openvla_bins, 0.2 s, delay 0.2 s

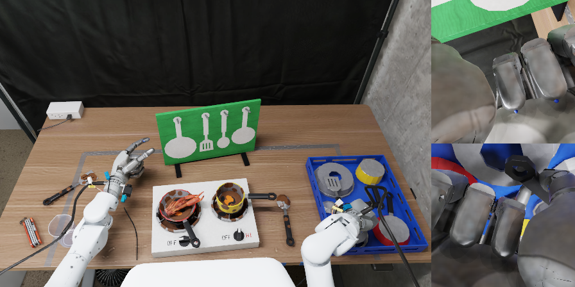R 418 234 1058, -4 47 88, -98 13 -12, 15, tips -58 -152 229, -56 -175 231, -30 -144 134, -9 -147 130, 10 -154 122. L -223 19 1128, 92 -35 19, -31 -31 90, 95, tips -74 115 223, -77 229 222, -30 153 127, -9 155 124, 10 161 115. Camera 1013, 0 -66 -75

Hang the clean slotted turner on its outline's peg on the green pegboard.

114 116 123 141 129 96 0 128 128 128 128 128 128 128 128 128 128 128 128 128 128 128 128 128 128 128 128 128 255 128 128 128 128 128 128 128 128 128 128 128 128 128 128 128
